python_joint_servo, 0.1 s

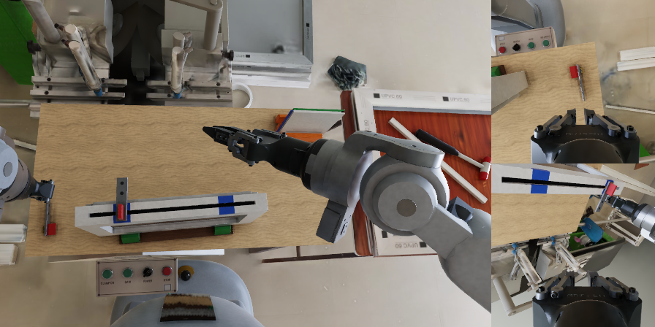R joints 112 34 -119 134 3 25 -16, 351 -28 518, 42 72 -54, -35 68 64, 21. L joints -106 -74 160 -134 20 -36 5, 283 290 274, 5 3 -100, 10 99 3, 14. Camera 142 9 1068, 27 -15 -95, 0 -99 16
right.servo_j([1.961, 0.587, -2.076, 2.333, 0.053, 0.438, -0.279])
right.gripper.move(0.021)
left.servo_j([-1.846, -1.296, 2.798, -2.347, 0.344, -0.622, 0.091])
left.gripper.move(0.014)

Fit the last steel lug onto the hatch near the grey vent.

left.servo_j([-1.820, -1.288, 2.819, -2.340, 0.301, -0.613, 0.111])
